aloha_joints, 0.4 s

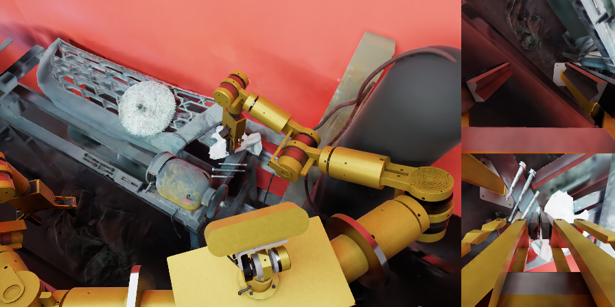R joints -28 115 -101 35 2 -100 115, 519 -110 66, -3 7 -100, 95 30 0, 6. L joints 20 44 -58 -113 -91 136 -75, 351 489 189, 2 0 -100, 0 -100 0, 91. Camera -170 87 1255, 49 -14 -86, -27 -96 0
[0.355, 0.773, -1.009, -1.975, -1.592, 2.367, -1.315, 1.00, -0.483, 2.002, -1.760, 0.618, 0.033, -1.742, 2.005, 0.06]

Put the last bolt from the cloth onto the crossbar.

[0.355, 0.773, -1.009, -1.975, -1.592, 2.367, -1.315, 1.00, -0.517, 2.002, -1.795, 0.684, 0.044, -1.766, 2.064, 0.00]
